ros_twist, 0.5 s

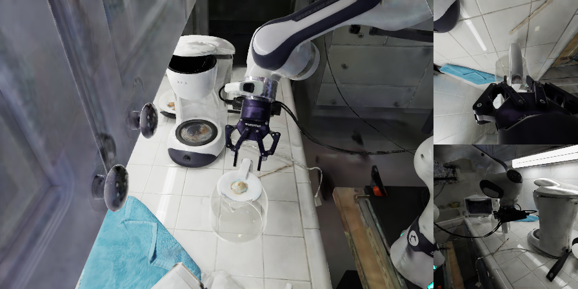R 459 -128 126, 14 64 -76, -98 22 0, 58. Camera 516 431 681, 3 -75 -66, -100 -3 0

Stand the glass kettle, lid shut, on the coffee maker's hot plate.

twist: {linear: {x: 0.001, y: 0.010, z: -0.012}, angular: {x: 0.00, y: -0.01, z: 0.00}}
gripper: {position: 0.017}
